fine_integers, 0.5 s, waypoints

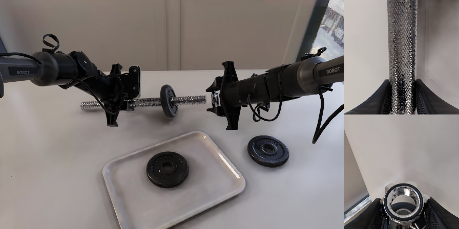R 540 -116 58, 62 48 -62, -70 -3 -72, 46. L 563 109 34, 51 -34 -79, -83 3 -55, 25. Camera -2 -16 460, 77 1 -64, 0 -100 -2
54001,-11630,5809,-17730,13878,-2638,4562,56287,10866,3358,-18566,21233,-9370,2465

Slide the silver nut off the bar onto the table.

53236,-15005,7065,-22206,10466,-6807,3021,56138,10662,3381,-18437,21448,-9245,0
